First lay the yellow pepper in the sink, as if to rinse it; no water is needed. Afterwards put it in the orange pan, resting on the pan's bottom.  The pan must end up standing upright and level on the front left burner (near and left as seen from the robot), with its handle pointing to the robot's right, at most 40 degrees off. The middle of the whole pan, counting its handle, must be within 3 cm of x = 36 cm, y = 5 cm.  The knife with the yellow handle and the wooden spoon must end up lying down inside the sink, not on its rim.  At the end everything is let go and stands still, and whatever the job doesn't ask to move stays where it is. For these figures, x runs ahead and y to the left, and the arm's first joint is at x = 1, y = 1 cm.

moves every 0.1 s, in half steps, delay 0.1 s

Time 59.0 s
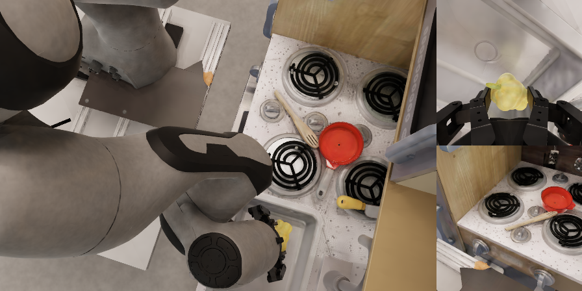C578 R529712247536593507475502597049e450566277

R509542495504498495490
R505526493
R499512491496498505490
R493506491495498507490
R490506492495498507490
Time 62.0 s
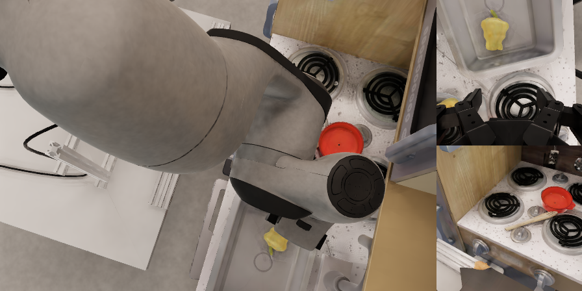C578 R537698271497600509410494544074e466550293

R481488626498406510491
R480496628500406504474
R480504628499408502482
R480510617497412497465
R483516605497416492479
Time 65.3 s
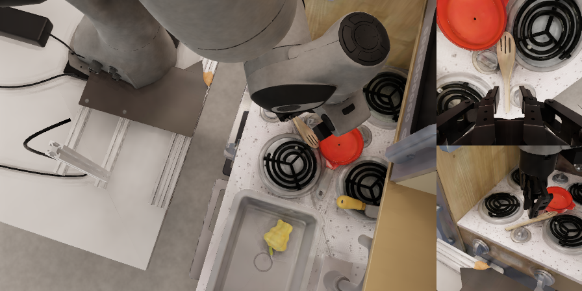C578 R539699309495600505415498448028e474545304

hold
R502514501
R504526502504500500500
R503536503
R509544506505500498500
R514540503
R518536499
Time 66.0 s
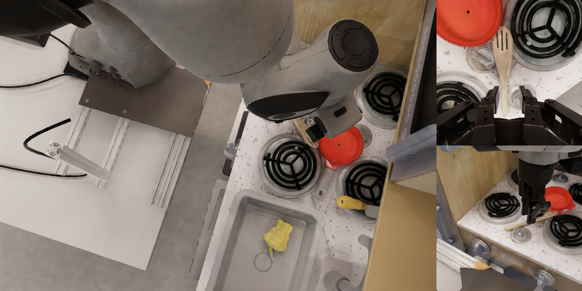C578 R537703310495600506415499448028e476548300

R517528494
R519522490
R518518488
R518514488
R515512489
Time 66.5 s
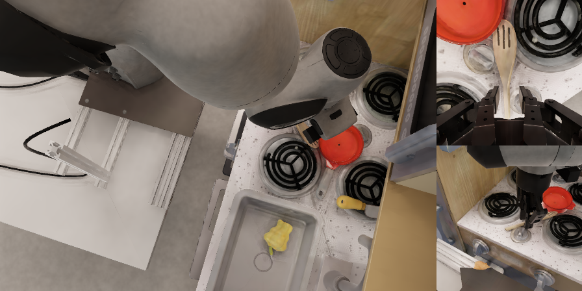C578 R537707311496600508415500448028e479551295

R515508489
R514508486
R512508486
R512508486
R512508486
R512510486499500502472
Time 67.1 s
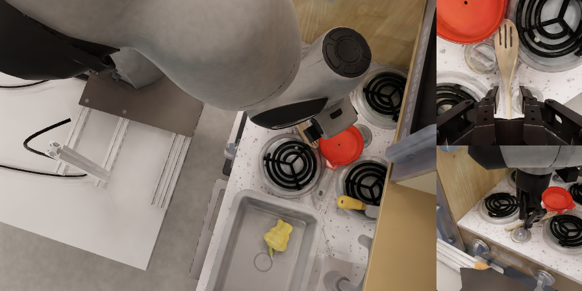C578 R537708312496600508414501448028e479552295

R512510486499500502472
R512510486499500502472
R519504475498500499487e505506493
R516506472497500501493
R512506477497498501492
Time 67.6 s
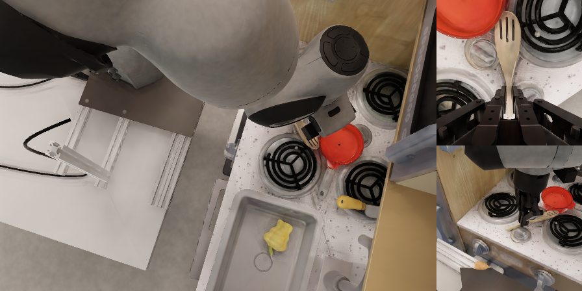C578 R537707313496600509414501449008e478551295

R512506477497498501492
R512506477
R512506477
R512506477
R512506477
R512506477
R501490492497500501492
R491476507497502501492
R491456496500508504492
R487440484502512505492
R483434435505514509492
R477440391507514514492
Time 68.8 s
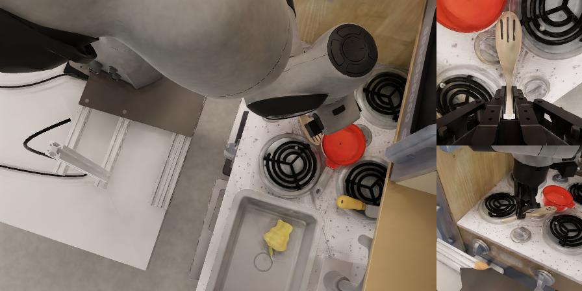C578 R539702315497599514411504455008e474550296

R469458353514514514492
R475470334519512512492
R479484334524510505492
R484494344529510499492
R479512355527504492492
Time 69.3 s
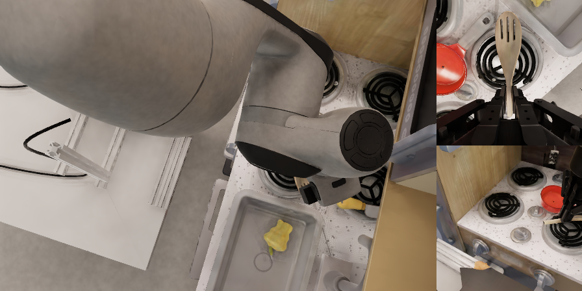C578 R533695285492598519407499464008e459550294

R472526361525500486492e445568424
R467540370519494484492e453568429
R461548372514490482492
R462554376508484481492
R462558376500478483492
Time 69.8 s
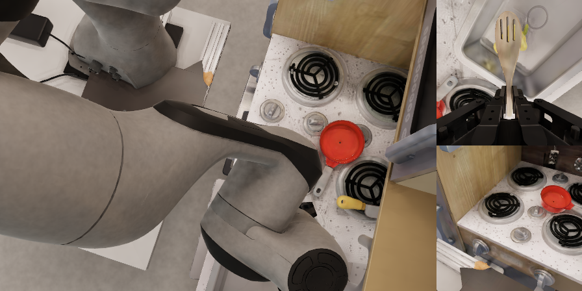C578 R525701257500596527407510465008e449561282

R463564379496474483492
R466568382493472484492
R475570397493472484492e487572452
R483570409493474486492e497570455
R496566431493480491492
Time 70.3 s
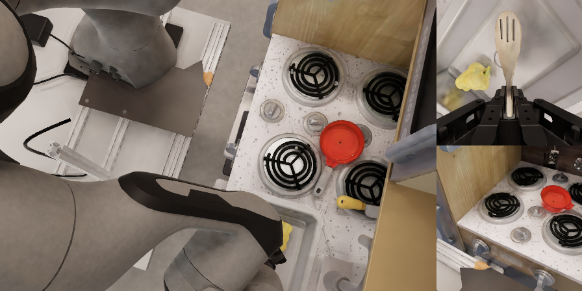C578 R516712238505597525413516454008e442572274

R507560451494484493492
R517544470495488496492
R520530478494490498492
R516514481494492498492
R512502481496494498492
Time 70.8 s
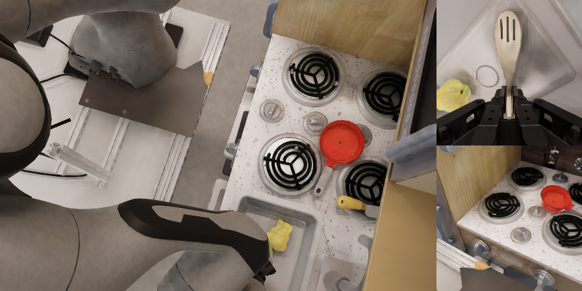C578 R513723231508597524417520448008e442582269

R510496480496494500492
R508496481496494500492
R508496481496494500492
R509496484496494500492
R508496486496494500492
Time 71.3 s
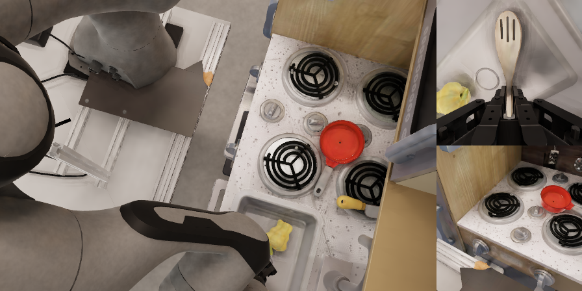C578 R514724230508597524417519448008e442583268

R505496489
R502496494
R497498497
R496498500
R495498502
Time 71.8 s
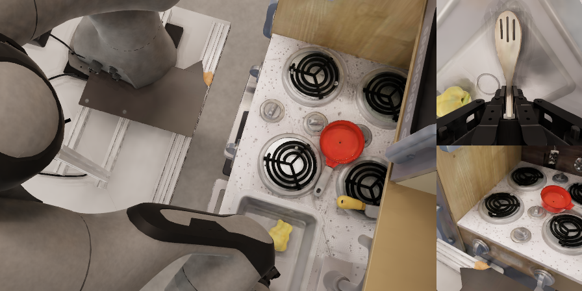C578 R515724229507597523418519445008e444583268

R497496503
R498496504
R498496504
R498496504
R498496504
R498496504
R498496504
R498496504
R498496504
R498496504
R498496504
R498496504
R499498502
hold
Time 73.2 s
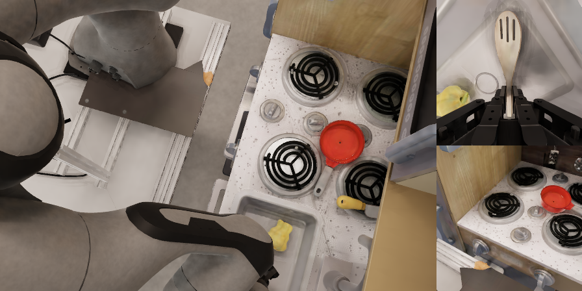C578 R515724229507597522418518445008e444582268

hold
hold
hold
R502500501501502498518
R502500501501502498518
R500500500501502498518
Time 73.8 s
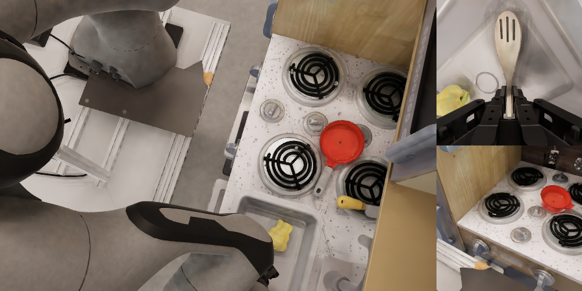C578 R515723229507597522419518445012e444582268

R499500502503502499509
R500490500
R502480501
R507458505502506501500
R509438510505512504500
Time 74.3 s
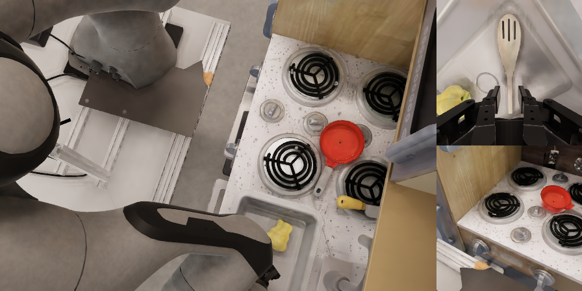C578 R515723228508597522418519446026e443582268

R524426536509532510500
R539420559510552517500
R558426591512570522500
R571432611514580525500
R580440621511582526500
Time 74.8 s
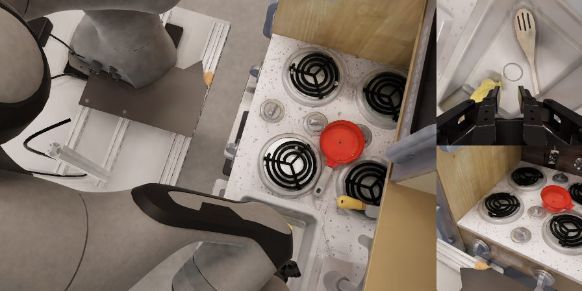C578 R523711236512596525406519472026e446573273

R584444623507582525500e594408562
R585446621502580522500e602408574
R583448620495578522500
R576450611491570522508
R572452605487566521508
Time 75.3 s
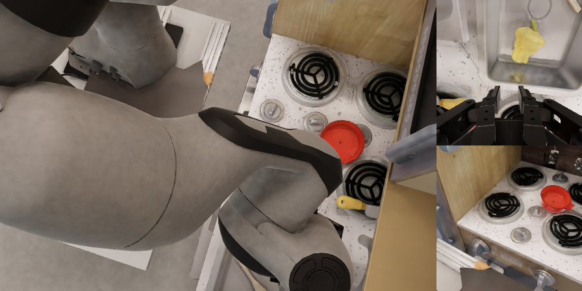C578 R541702260514596526403507524026e459560282

R553460578487550516508
R539468553489536511500
R519478523491522507500
R510486502495512502500
R507492494497508501500
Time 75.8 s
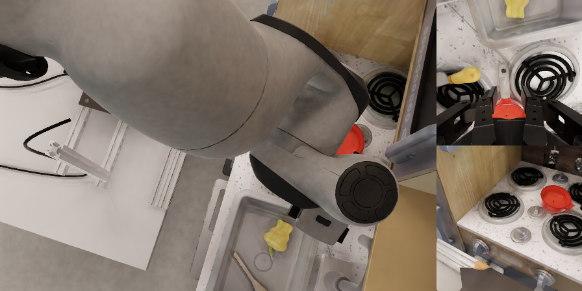C578 R549696274511598518412501548034e471551294

R509496495
R509496495
R509496495
R510496496
R508496497
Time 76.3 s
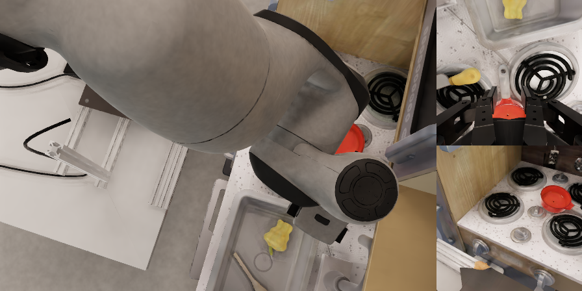C578 R549696274511598517414501551034e471550295

R508498497
R506498496
R506498496
R504498495
R503498497
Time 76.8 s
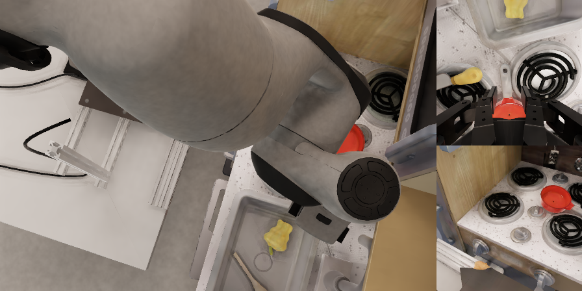C578 R550696274512598516414502551034e472550295

hold
hold
hold
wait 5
R500512504
R504522506
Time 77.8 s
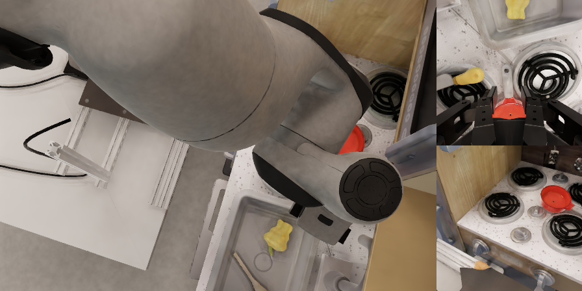C578 R550695274512598516414502551034e472550295

R506532507503500499500
R511540509
R517542507
R519542508503500493500
R521540506503500493500
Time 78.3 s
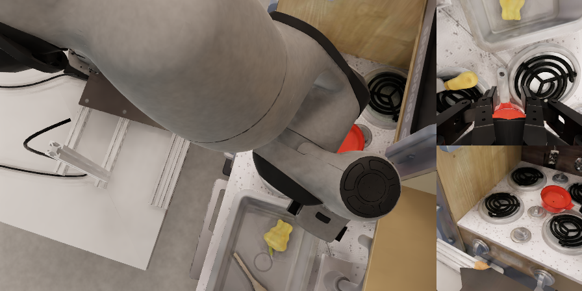C578 R549698274509598516414499552034e475551295

R521538506503500493500
R520532504503500493500
R520528504503498493500
R520524504503498493500
R518522503501498492500
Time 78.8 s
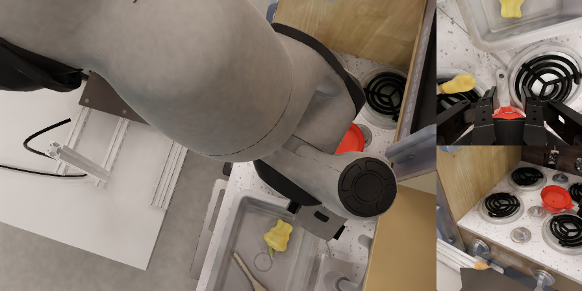C578 R550702275509598516415499552034e476553293

R518520503501498492500
R516520504503500493500
R516518504503500493500
R516518504503500493500
R513518505503498493466
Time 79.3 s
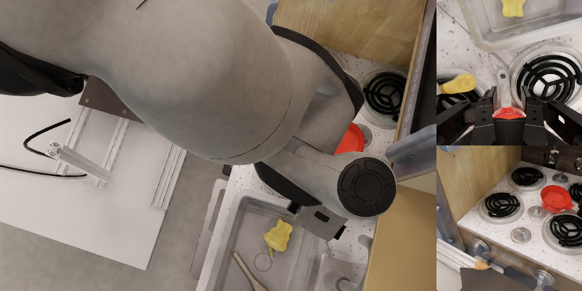C578 R550703275510598516415500552034e477553292

R509514504502500494466
R506508500503500497467
R501502498500500500481
R493500501
R493496501
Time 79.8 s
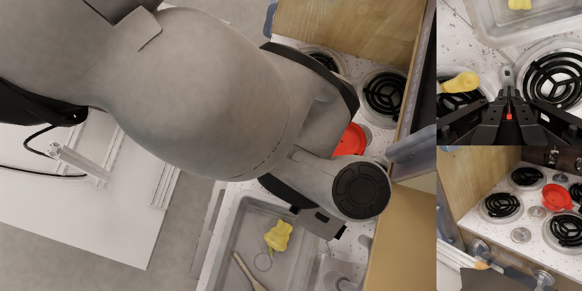C578 R553705275513598517415502552001e477556288

R494496500
R494496500
R494496500
R494496500
R494496500
R494496500
R494496500
R494496500
R494496500
R496496500
R498496499
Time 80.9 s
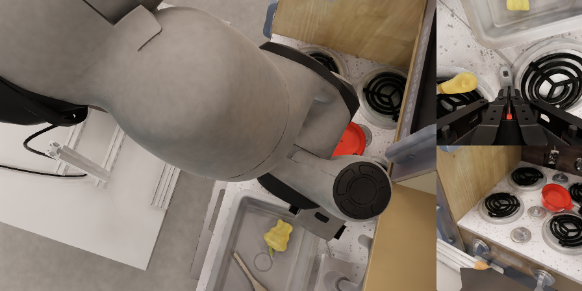C578 R552705276512598517414501552001e477556288

R501496498
R501496498
hold
hold
hold
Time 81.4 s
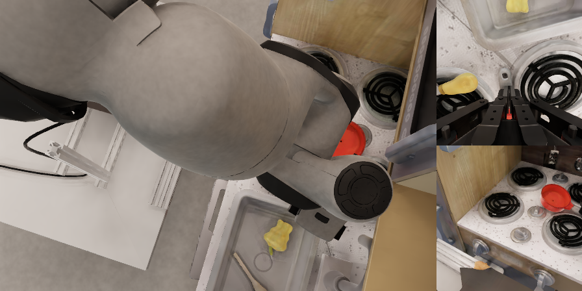C578 R552705275512598517414501552001e477556289

R500500504
R500500504
R500500504
hold
hold
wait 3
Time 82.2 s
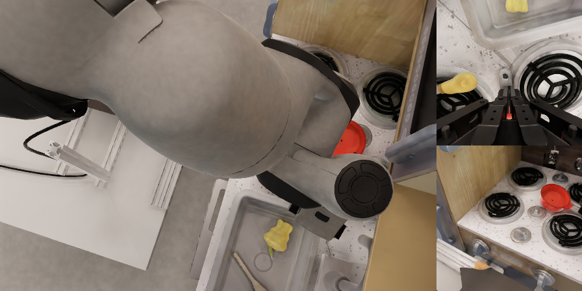C578 R552705275511598517414501551001e477556289

hold
R504494502502500496528
R504488502502500496528
R505484504502496494528
R505482504503496493516
R502484505504494491500
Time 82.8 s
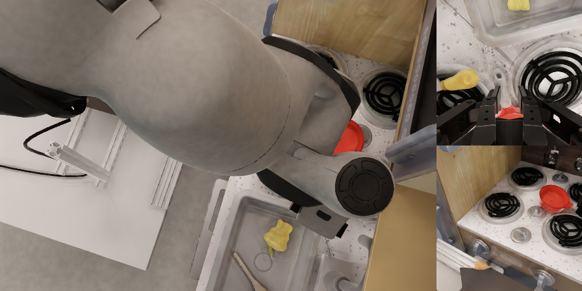C578 R553704276512598516414502551027e476555289

R500486504504492491500
R499490502504492491500
R499492502503494493500
R500496500502494494500
R502496501502496494500
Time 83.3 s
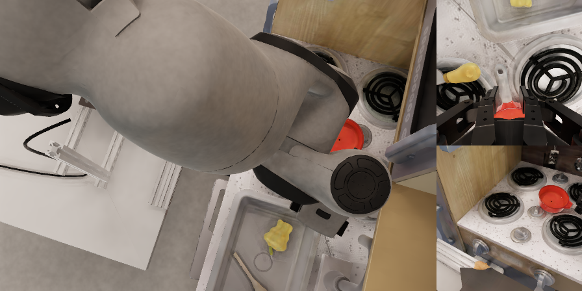C578 R553702277515597517413504549029e474555289

R503496499502496494500
R503496499502496494500
hold
hold
hold
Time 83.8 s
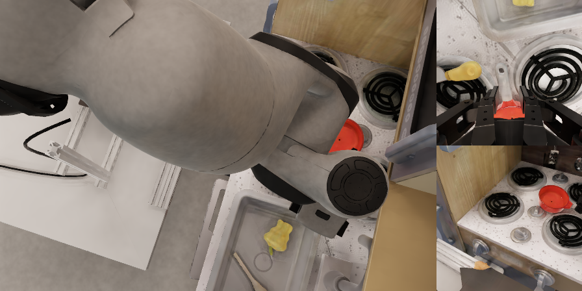C578 R553701277516597518412506548029e473555289

hold
hold
R503502503
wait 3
R505502498501492498500
R509504495499484497500
R511506494497480497500
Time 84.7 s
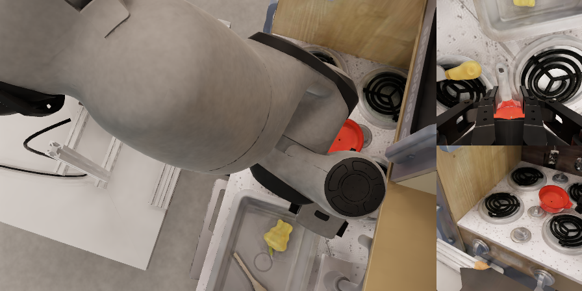C578 R553701277517597518411507546029e473554289

R513506490497478497500
R515510491499482497500
R515514491499486497500
R516520493501490498500
R516524493501494498500
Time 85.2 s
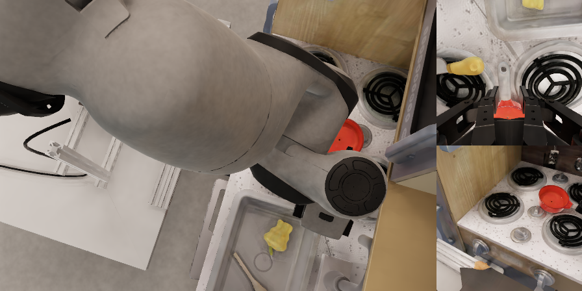C578 R553701277517597518408509537029e473554289

R516528493
R516530492
R518528492
R518526492
R519522490
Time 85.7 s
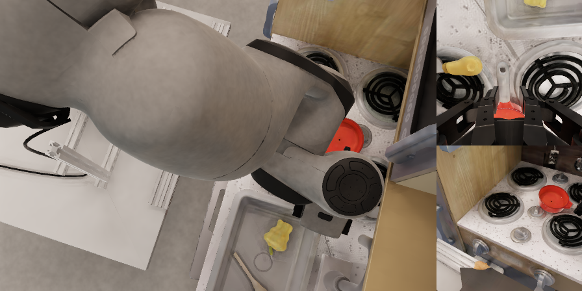C578 R553703277517597519407510536029e473556287

R517520490
R515518489
R513516488
R513516490
R513516490
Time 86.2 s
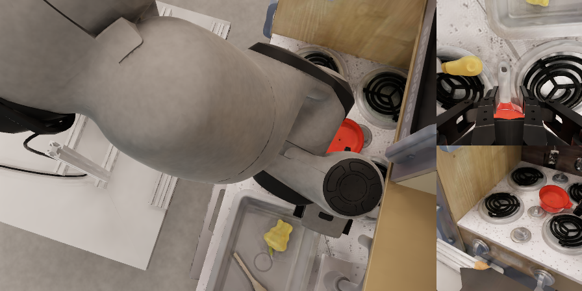C578 R554704277517597519407510535029e474557287

R514514493502500501471
R500500500500500500500
hold
R501486498499500497512
R501486498501500498512
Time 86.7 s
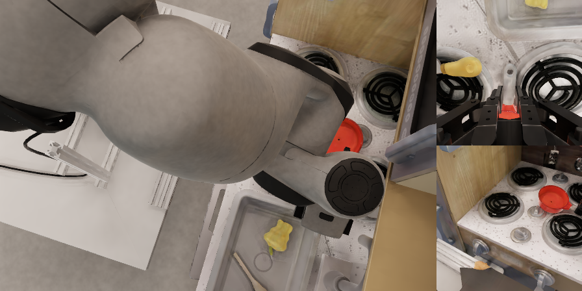C578 R553704277516597518406509534017e474557287

R498486499501500498512
R498488499501500498507
R496490500
R496492500
R495492502
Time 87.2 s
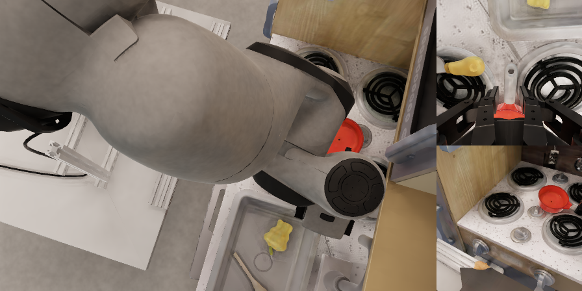C578 R554703277517597518407510535029e473556287

R493494501
R492496503
R491498505
R491500505
R493500506
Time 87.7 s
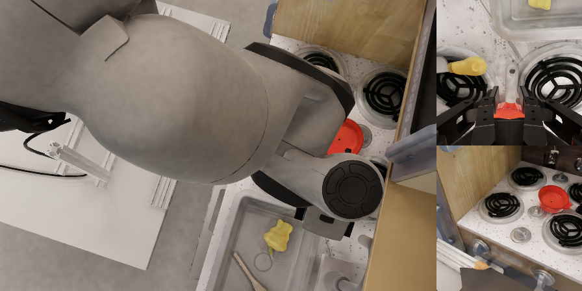C578 R554703277518597519407511534029e472556287

R495500502
R496498500
R497498497
R497498497
R502500496
R504504495499502502500
R507504494499502502495
R512506492499504502495
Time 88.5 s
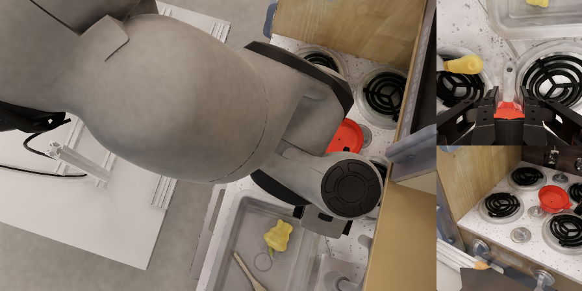C578 R553703278518597519407510534029e472556287

R514508493499504502494
R516510492
R515510491
R513510490
R513510490
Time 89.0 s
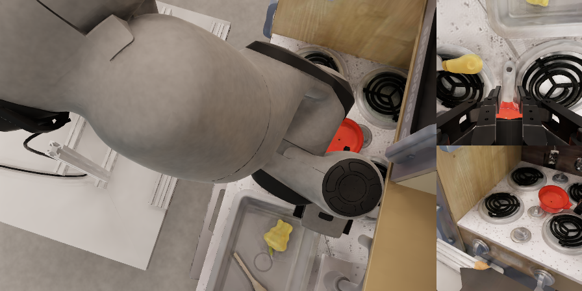C578 R553703278517597519407510534023e473556287

R511510489
R513510490
R512510492
R514508493
R514508493
